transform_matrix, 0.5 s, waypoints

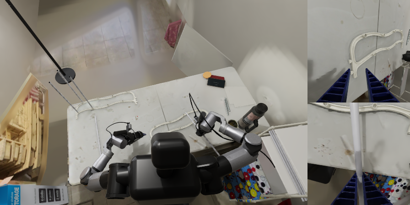R 313 -336 149, 9 -3 -100, 44 -90 6, 11. L 342 117 108, 38 -57 -73, 19 -73 66, 34. Camera -90 33 1447, 47 -1 -88, -6 -100 -2
right matrix: 0.893 0.441 0.087 0.313 0.444 -0.895 -0.028 -0.336 0.066 0.064 -0.996 0.149; gripper: 0.011
left matrix: 0.908 0.186 0.376 0.342 0.385 -0.725 -0.571 0.117 0.167 0.663 -0.730 0.108; gripper: 0.034

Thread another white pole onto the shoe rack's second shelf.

right matrix: 0.874 0.441 0.203 0.247 0.483 -0.835 -0.265 -0.474 0.053 0.329 -0.943 0.184; gripper: 0.000
left matrix: 0.922 0.211 0.324 0.338 0.322 -0.884 -0.340 0.275 0.214 0.417 -0.883 0.095
